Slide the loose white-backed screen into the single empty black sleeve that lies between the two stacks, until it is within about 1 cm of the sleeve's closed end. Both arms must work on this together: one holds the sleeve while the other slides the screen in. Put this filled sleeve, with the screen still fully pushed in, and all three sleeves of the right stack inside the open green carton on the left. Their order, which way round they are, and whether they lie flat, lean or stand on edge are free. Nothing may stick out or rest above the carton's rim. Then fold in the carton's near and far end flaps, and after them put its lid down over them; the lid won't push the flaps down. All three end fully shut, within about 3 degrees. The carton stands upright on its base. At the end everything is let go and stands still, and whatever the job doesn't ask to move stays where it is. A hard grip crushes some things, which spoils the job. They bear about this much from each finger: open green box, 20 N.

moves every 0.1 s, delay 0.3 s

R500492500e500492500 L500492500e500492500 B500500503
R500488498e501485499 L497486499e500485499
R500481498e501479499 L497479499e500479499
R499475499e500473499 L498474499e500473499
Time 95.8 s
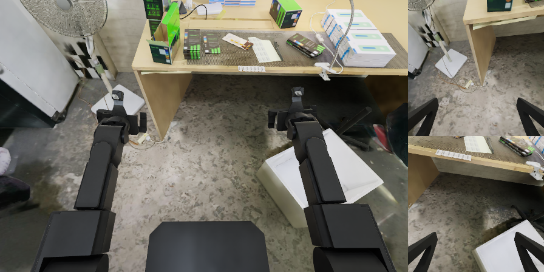C560 R575631353510554584599483499099e582607235 L435632349489555583599516503100e432607231

R499471499e500469500 L499470499e499469499
R499467499e500465499 L499466499e499465499
R499462500e500461499 L498462500e500461499
R498459500e499458499 L498459500e500457499
R499463500e499457499 L498462500e500456499
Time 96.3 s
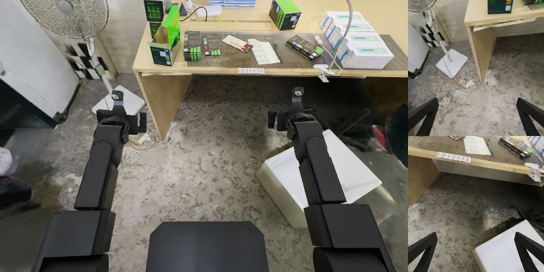C560 R574628351510555583599483499099e580604234 L433629347488556582599516503100e431604231

R500470500e499460499 L498469501e501460499
R500477500e498463499 L499476500e502463499
R499481499e498466499 L499480500e503466499
R500483498e498469499 L499483499e503469499
R500486498e498472499 L498484499e502472499
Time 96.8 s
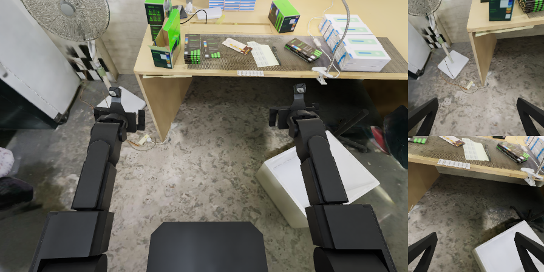C560 R574626352510554583599483499099e581605235 L434627347488555583599516504100e431605230

R500486498e499475499 L499483499e502475499
R499486499e499478499 L500484499e502478499
R499484499e500481500 L501484499e502481499
R500486500e500483500 L501486499e502484499
R500489500e500487500 L501489499e502487499
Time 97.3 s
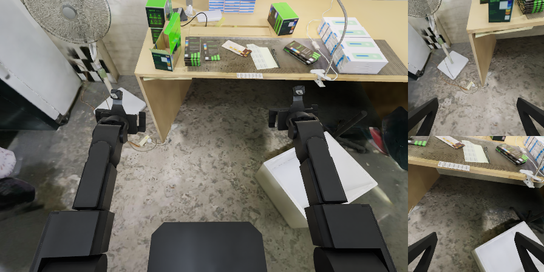C561 R574630348511554583599483498099e579607231 L432632345489555583599516502100e428607228

R500492500e499490500 L501492500e502490500
R500495499 L501495500
R499497500 L501497500
hold
hold
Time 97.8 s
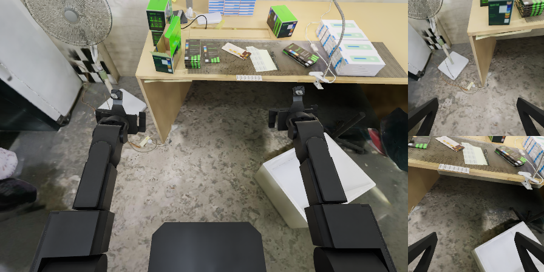C560 R573629350511554583599483498099e578605233 L431630347489555583599516502100e428605230

L504500500e502499500
L514502499498500500500e503500502
L528505497496499499500e506500505
L547506494495500499500e508501507
L561504491494501498500e511501509
L569503487493502497500e513501511
L574501482494502497500e514501513
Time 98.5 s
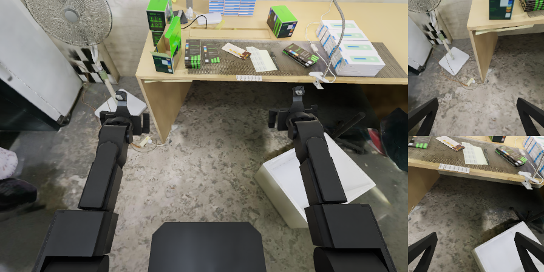C560 R573629350511554583599483498099e578605233 L436632345486559579599516506100e429605231

L578499476494502496500e516501514
L579498469493503495500e517500514
L576496465493503495500e518500514
L570494462493503495500e518500514
L564493461494502494500e517500513
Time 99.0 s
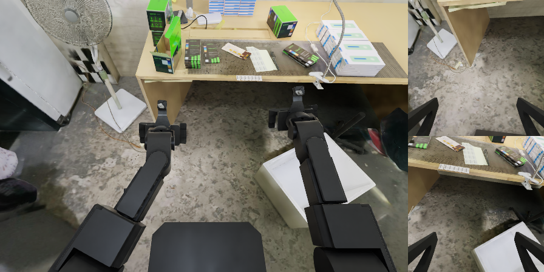C560 R573629350511554583599483498099e578605233 L468637333487572568599512506100e435606235

L555493462495502494500e516499510
L545493466496503495500e513499508
L532493475497503496500e510499507
L520493487499502498500e506498505
L509494498e503498504
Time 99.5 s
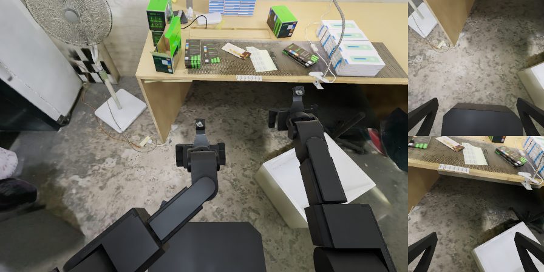C560 R573629350511554583599483498099e578605233 L497638312495583556600503505100e443607240

L504494503
L502496503
L501496503
L502496503
L502496503
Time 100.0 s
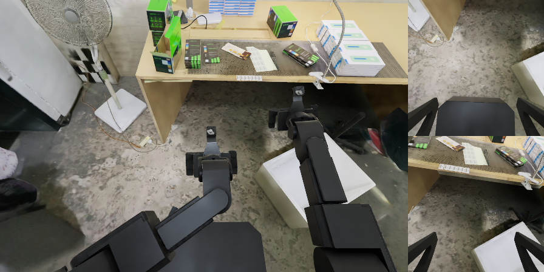C560 R573629350511554583599483498099e578605233 L504637306497584554600501504100e446607241

L501497502
L501498501
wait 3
B505500500
B510500500
B515499500
B519499500
B520499500
B521499500
B521499500
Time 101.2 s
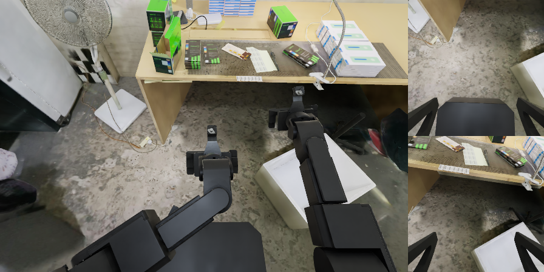C561 R577632351511554583599483498099e583608234 L509640308498584554600500503100e450610243

B521499500
B521499500
B521498500
B521498500
B521498500
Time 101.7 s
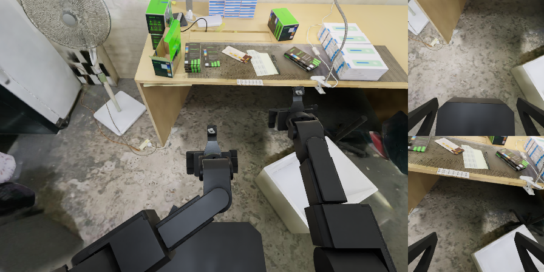C560 R574628350511554583599483498099e580605233 L506636307498584554600500504100e447607242

B521498500
B520498500
B520499500
B520499500
B521499500
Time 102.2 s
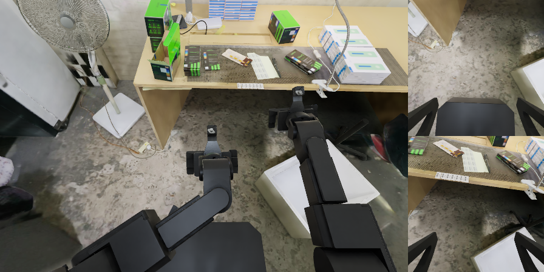C560 R573630349511554583598483498099e578606232 L505638306498584554600500503100e446608241

B521499500
B521498500
B521498500
B521498500
B521498500
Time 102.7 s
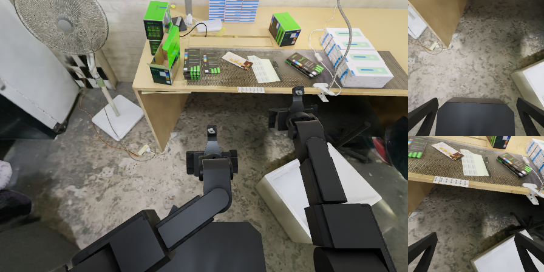C560 R573631352510554583599483500099e581607235 L506639308497584554600500505100e448609242

B521498500
B521499500
B521499500
B521499500
B521498500
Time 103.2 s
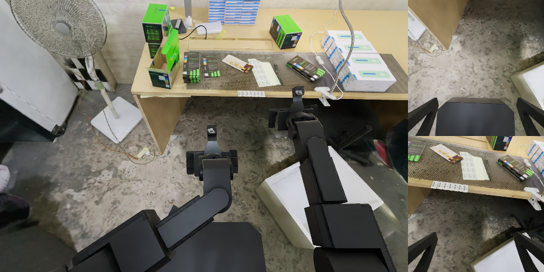C561 R575631352511554583599483499099e581608235 L507639309498584554600500504100e449609243

B521498500
B521498500
B521498500
B521499500
B521499500
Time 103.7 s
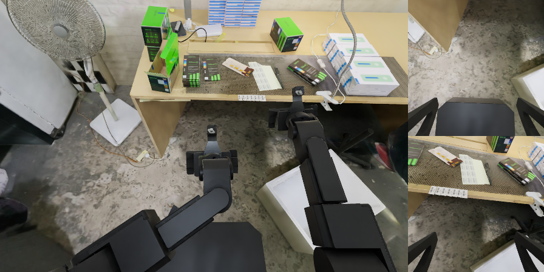C560 R575630353510554583599483500099e582607236 L507638309497584554600500505100e449608243

B521499500
B520498500
B520498500
B520498500
B521498500
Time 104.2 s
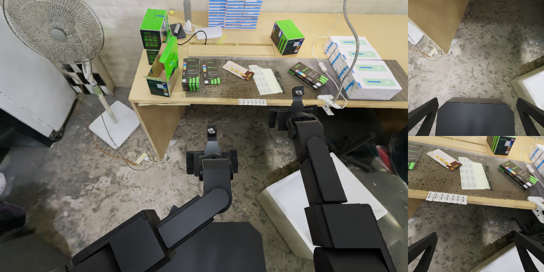C560 R572629352511554583599483498099e578606235 L504637309498584554600500504100e446607244

B521499500
B521499500
B521499500
B521498500
B521498500
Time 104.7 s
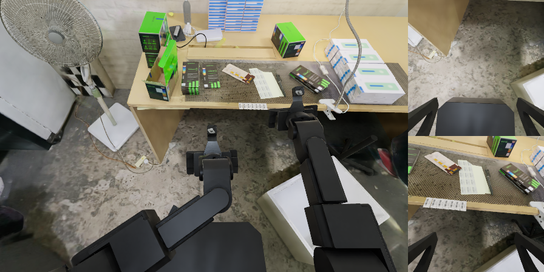C560 R574630352511554583598483498099e580606235 L506638309498584554600500503100e447608244

B521498500
B521498500
B521499500
B521499500
B521499500
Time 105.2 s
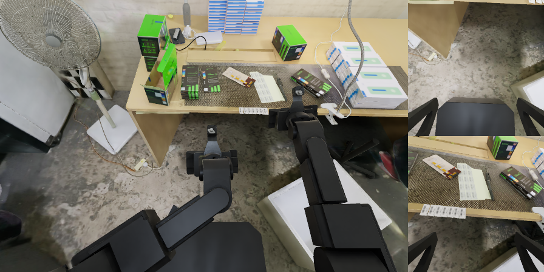C561 R578628348510554583599483499099e584605231 L510636305497584554600500504100e451606240

B521498500
B521498500
B521498500
B521498500
B521499500
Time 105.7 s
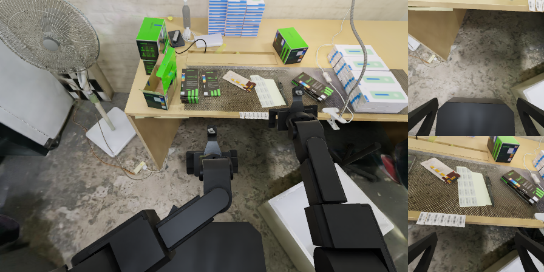C560 R574627355511554583599483498099e579604238 L505635312498584554600500503100e447606247

B520499500
B520499500
B520498500
B521498500
B521498500
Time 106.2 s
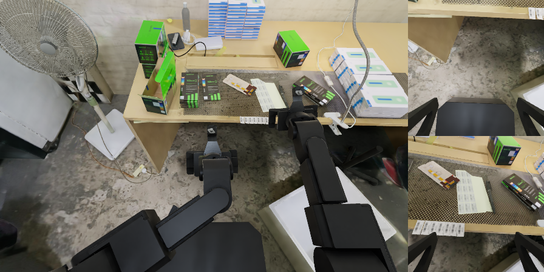C561 R573632352511554583599483499099e579609235 L505640309498584554600500504100e447610244

B521498500
B521499500
B521499500
B521499500
B521498500
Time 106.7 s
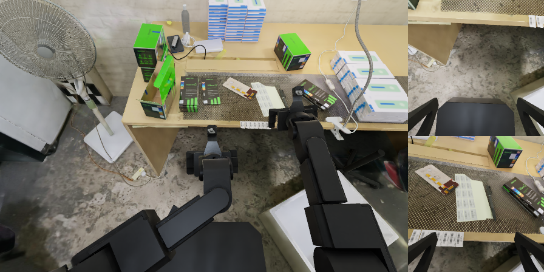C560 R576630350511554583599483498099e582607233 L508638307498584554600500504100e449609242

B521498500
B521498500
B521498500
B521499500
B521499500
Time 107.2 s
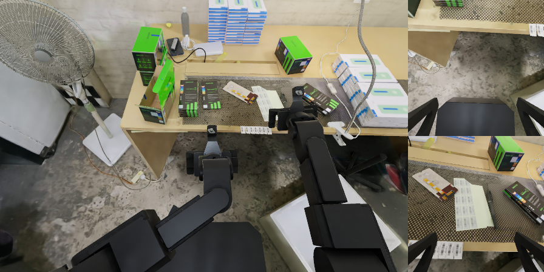C560 R572628351510554583599483499099e579604234 L504635308497584554600500504100e446606243

B521499500
B521498500
B521498500
B521498500
B521498500
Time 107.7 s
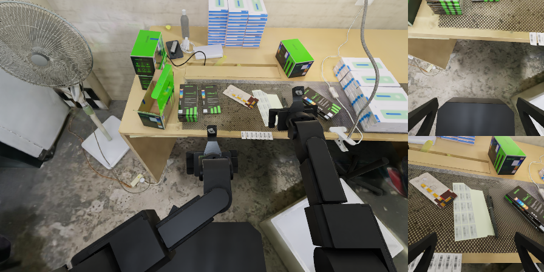C560 R573630352511554583598483498099e578606235 L504638310498584554600500503100e445608245

B521498500
B521499500
B520499500
B520499500
B520499500
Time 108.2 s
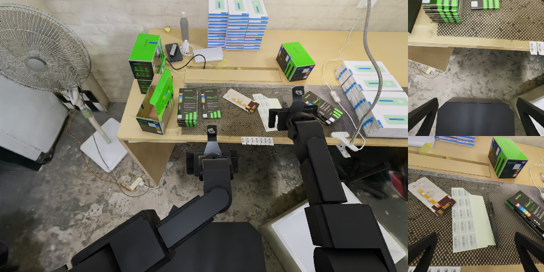C560 R571628354511554583598483498099e576604237 L502636312498584554600500503100e443606247

B521498500
B521498500
B521498500
B521498500
B521498500
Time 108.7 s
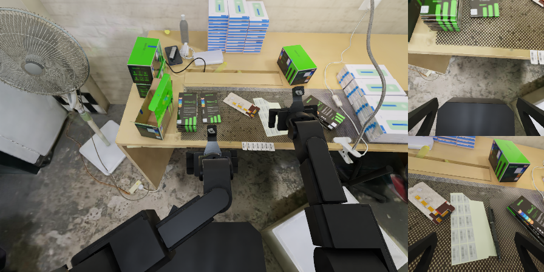C560 R571630352510554583599483499099e578606235 L503638308497584554600500504100e445608243

B521498500
B521499500
B521499500
B521499500
B521499500
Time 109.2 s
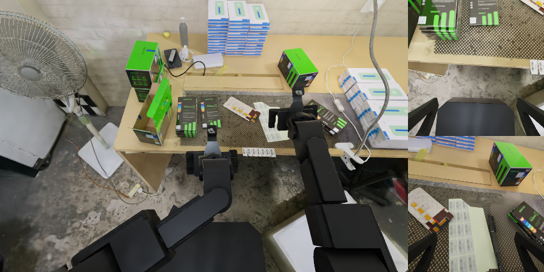C560 R576630352511554583599483498099e581606235 L507638309498584554600500504100e449608244

B521498500
B521498500
B521498500
B521498500
B521498500
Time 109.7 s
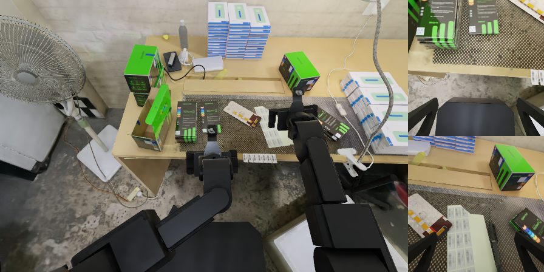C561 R575632353512554583598483497099e578608235 L506640311499584554600500502100e446610247

B521498500
B521499500
B521499500
B520499500
B520499500
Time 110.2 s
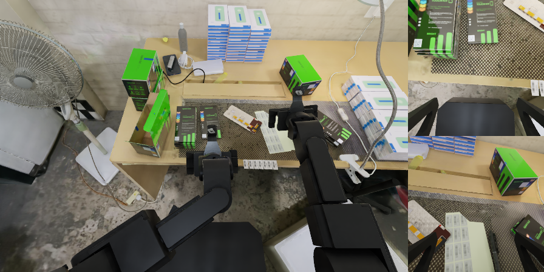C560 R577629353511554583599483498099e583605236 L509637310498584554600500504100e450607245

B520498500
B521498500
B521498500
B521498500
B521498500
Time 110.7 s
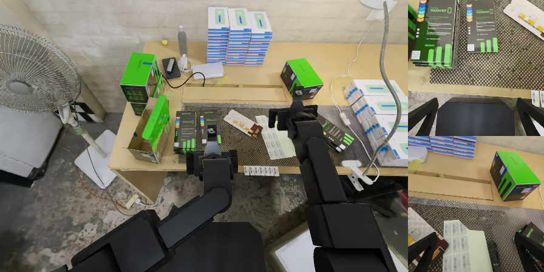C561 R575629352511554583599483499099e581606235 L506637309498584554600500504100e448607244

B521499500
B521499500
B521499500
B521499500
B521498500
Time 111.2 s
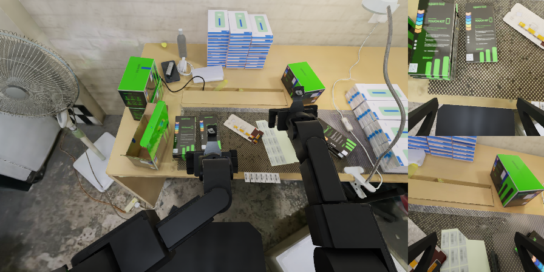C560 R571630355510554583599483499099e578607238 L503638312497584554600500504100e445608246

B521498500
B521498500
B521498500
B521498500
B521498500
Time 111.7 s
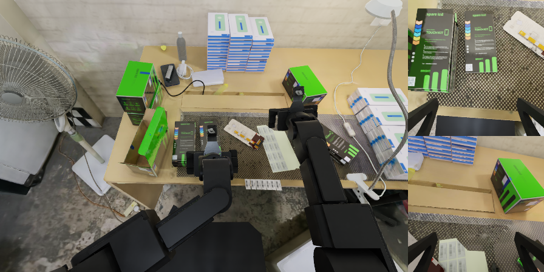C561 R573631346511554583599483498099e579608229 L505639303498584554600500503100e446609239

B521499500
B521499500
B521499500
B520499500
B520498500
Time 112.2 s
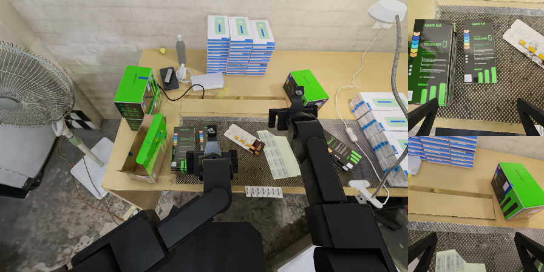C560 R576629352511554583598483498099e581605235 L507637309498584554600500503100e449607244

B520498500
B521498500
B521498500
B521498500
B521499500
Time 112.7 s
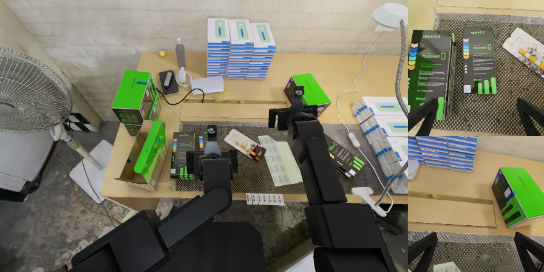C560 R576628352511554583599483498099e581605234 L507636309498584554600500503100e449606244

B516499500
B511499500
B506499500
hold
hold
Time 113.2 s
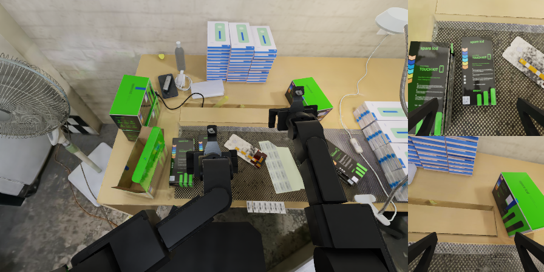C560 R576630352511554583599483498099e581606235 L507638309498584554600500503100e449608244

hold
hold
L502512506496500499460
L503526512493499499460
L500530519492498501460
L499527519493498501460
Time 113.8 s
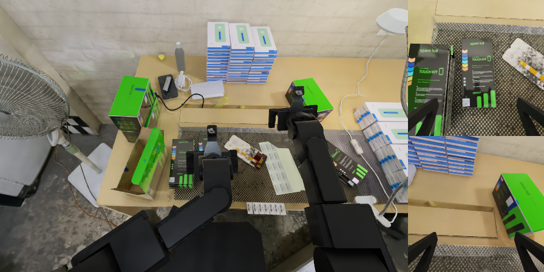C560 R575628353511554583599483498099e581605236 L507637310499584554600499503092e448606246

L498523516495498502460
L498521510495498501474
L498513508497498501495
L497510507499499501505e501496510
L499509505499499501505e499496509
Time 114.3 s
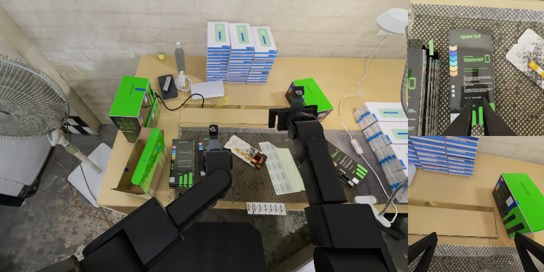C560 R575628353511554583599483498099e581605236 L509650316499590544600499504007e453605249

L496508505
L497506503
L500506501
L501506502
L501507501
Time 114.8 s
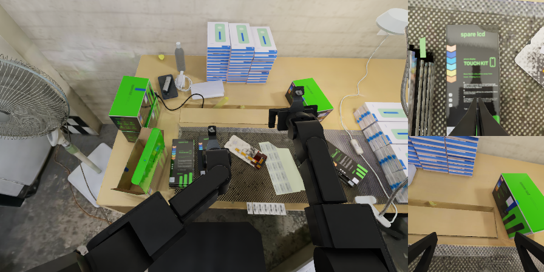C560 R575628353511554583599483498099e581605236 L508655317497591541600500506002e454605252

L499507500
L498506500e496497505
L497504499e496497505
L496503500
L495503500
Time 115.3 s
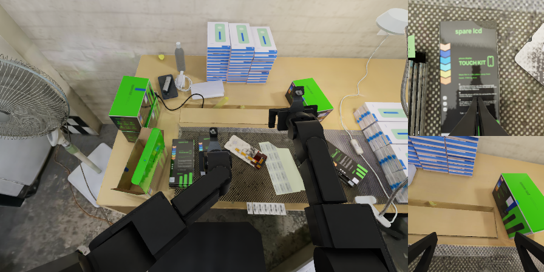C560 R575628353511554583599483498099e581605236 L509657318498591542600499506002e455605252

L495504499
L495503500
L495503500
L495503500
L495503500
L495503500
L497503498
L499503497
L504503494
L509503492
L512503491
L514503489
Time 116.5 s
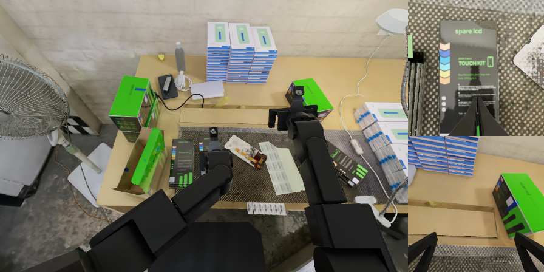C560 R575628353511554583599483498099e581605236 L510658318498591542600499506002e455604253

L514503489e506498502
L511503490e502498503
L510504491
L508504491
L510504490
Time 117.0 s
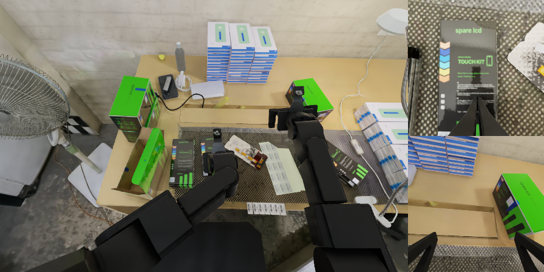C560 R575628353511554583599483498099e581605236 L513657317497590543600500507002e458604254

L511504489
L510503489
L508504490
L505504491
L505505491e500499500
